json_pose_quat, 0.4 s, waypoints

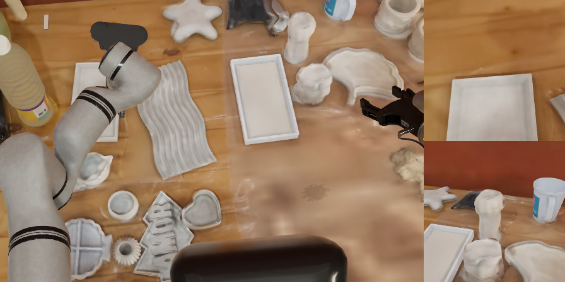R 427 -315 122, 78 24 -57, 29 -96 -1, 63. L 541 193 23, 38 17 -91, -9 -97 -22, 5. Camera -27 60 990, 42 -5 -91, -11 -99 0
{"right": {"position": [0.427, -0.315, 0.122], "rotation": [0.073, -0.877, -0.128, -0.457], "gripper": 0.063}, "left": {"position": [0.541, 0.193, 0.023], "rotation": [0.101, -0.975, 0.064, -0.186], "gripper": 0.005}}

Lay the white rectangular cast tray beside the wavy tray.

{"left": {"position": [0.541, 0.196, 0.018], "rotation": [0.103, -0.975, 0.064, -0.185], "gripper": 0.000}}
